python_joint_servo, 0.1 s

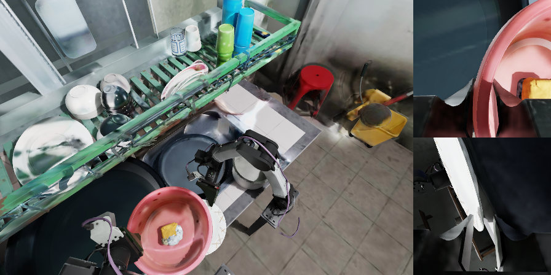R joints 15 122 66 -45 -62 -9, 233 -12 20, -32 82 -47, 11 -46 -88, 27. L joints 30 82 92 -76 44 38, 290 279 270, 60 -45 -66, -40 -88 24, 20. Camera 72 188 966, 37 -39 -84, -73 -68 0
right.servo_j([0.265, 2.125, 1.157, -0.792, -1.075, -0.150])
right.gripper.move(0.027)
left.servo_j([0.523, 1.432, 1.601, -1.322, 0.770, 0.672])
left.gripper.move(0.020)

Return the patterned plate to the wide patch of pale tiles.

right.servo_j([0.294, 2.096, 1.128, -0.689, -1.066, -0.108])
right.gripper.move(0.026)
left.gripper.move(0.000)
